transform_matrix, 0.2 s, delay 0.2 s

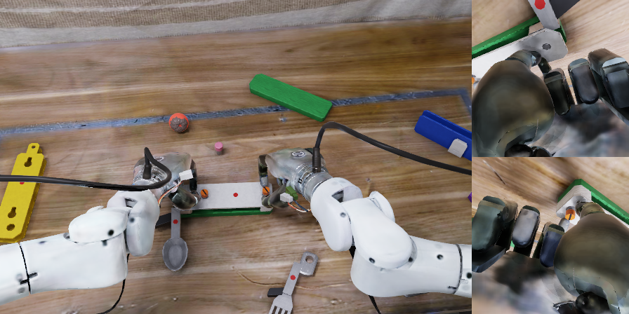R 522 -88 46, 15 28 -95, -98 17 -10, 18, tips -8 -145 243, -8 -170 242, 5 -144 145, 30 -140 147, 46 -147 132. L 545 39 37, 5 -26 -96, 99 14 1, 0, tips -39 160 225, -40 168 225, -22 150 141, 1 149 140, 15 160 128. Camera 29 42 881, 57 -9 -82, -15 -99 0
right matrix: -0.134 -0.980 0.147 0.522 -0.944 0.171 0.281 -0.088 -0.301 -0.101 -0.948 0.046; gripper: 0.018; thumb: -0.008 -0.145 0.243; index: -0.008 -0.170 0.242; middle: 0.005 -0.144 0.145; ring: 0.030 -0.140 0.147; little: 0.046 -0.147 0.132
left matrix: -0.135 0.990 0.046 0.545 0.955 0.142 -0.260 0.039 -0.264 0.009 -0.964 0.037; gripper: 0.000; thumb: -0.039 0.160 0.225; index: -0.040 0.168 0.225; middle: -0.022 0.150 0.141; ring: 0.001 0.149 0.140; little: 0.015 0.160 0.128

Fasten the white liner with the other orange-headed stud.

right matrix: -0.125 -0.980 0.154 0.522 -0.944 0.165 0.284 -0.086 -0.304 -0.110 -0.946 0.077; gripper: 0.021; thumb: -0.008 -0.145 0.242; index: -0.008 -0.169 0.242
left thumb: -0.039 0.159 0.226; index: -0.039 0.167 0.225
